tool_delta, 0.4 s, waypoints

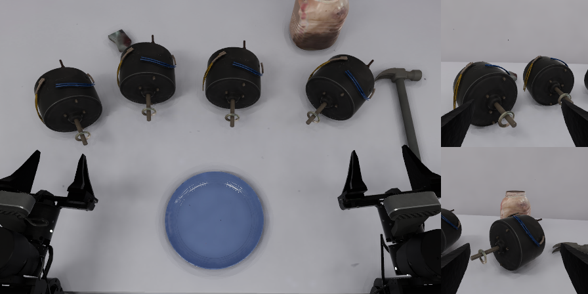R 273 556 244, -11 -6 99, 99 -2 11, 88. L -289 565 243, 12 0 99, 99 -6 -12, 88. Camera 701, -1 90 43, 100 1 0

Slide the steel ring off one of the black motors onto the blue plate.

R507530528497483501500 L501502507510491499500
